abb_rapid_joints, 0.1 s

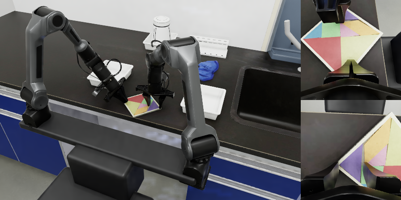R joints 43 121 -77 0 49 38, 293 -47 20, 1 0 -100, -6 100 0, 46. L joints -19 110 -43 -73 33 -43, 265 85 23, 4 -59 -81, -100 -1 -4, 0. Camera -515 -365 730, 72 30 -62, 39 -92 0
T_ROB_R: MoveAbsJ [42.8,121.4,-76.8,-0.3,49.0,38.2], vmax, fine, tool0;
T_ROB_R: g_MoveTo 46.3;
T_ROB_L: MoveAbsJ [-19.2,110.0,-42.6,-73.3,32.6,-43.1], vmax, fine, tool0;
T_ROB_L: g_MoveTo 0.0;

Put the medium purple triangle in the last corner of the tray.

T_ROB_R: MoveAbsJ [42.7,120.6,-77.3,-0.1,50.7,38.3], vmax, fine, tool0;
T_ROB_R: g_MoveTo 45.8;
T_ROB_L: MoveAbsJ [-19.3,110.5,-42.8,-72.2,32.4,-44.0], vmax, fine, tool0;
